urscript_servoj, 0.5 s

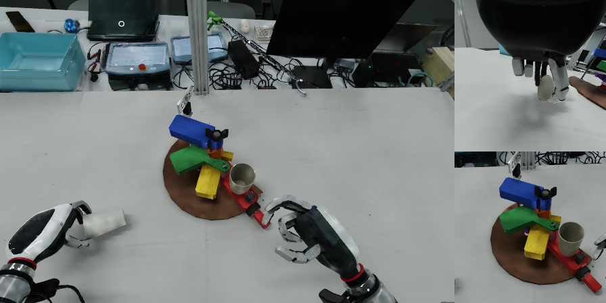R joints -2 -105 126 -127 -37 -73, 296 -161 343, -12 81 57, 99 13 2, 66, tips -29 97 197, -28 177 197, -52 159 185, -19 106 114, -62 116 85. L joints -3 -105 -115 86 29 31, 388 330 84, 25 -72 -65, -94 -34 2, 70, tips -66 -88 183, -64 -176 186, -84 -159 173, -37 -102 119, -80 -117 77. Camera 186 -29 844, 50 -7 -86, -6 -100 5
servoj([-0.0263, -1.8324, 2.2048, -2.2183, -0.6498, -1.2655]) # right
rq_move(94) # right
set_thumb([-0.029, 0.097, 0.197]) # right
set_index([-0.028, 0.177, 0.197]) # right
set_middle([-0.052, 0.159, 0.185]) # right
set_ring([-0.019, 0.106, 0.114]) # right
set_little([-0.062, 0.116, 0.085]) # right
servoj([-0.0545, -1.8287, -2.0052, 1.4941, 0.5018, 0.5441]) # left
rq_move(85) # left
set_thumb([-0.066, -0.088, 0.183]) # left
set_index([-0.064, -0.176, 0.186]) # left
set_middle([-0.084, -0.159, 0.173]) # left
set_ring([-0.037, -0.102, 0.119]) # left
set_little([-0.080, -0.117, 0.077]) # left

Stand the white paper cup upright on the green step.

rq_move(80) # right
set_thumb([-0.029, 0.098, 0.197]) # right
set_index([-0.028, 0.176, 0.197]) # right
set_ring([-0.018, 0.106, 0.114]) # right
servoj([-0.2626, -1.8965, -2.1884, 1.4812, 0.8566, 1.0902]) # left
rq_move(96) # left
